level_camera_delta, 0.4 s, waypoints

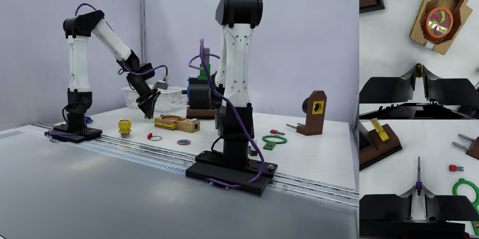R 222 244 967, 56 38 74, 80 0 -60, 18. L -127 247 1113, 56 82 -13, -20 -2 -98, 17. Camera 284, 0 23 97, 100 0 0

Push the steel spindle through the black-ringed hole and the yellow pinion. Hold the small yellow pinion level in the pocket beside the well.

R499481521500474500482 L515436458499518492483
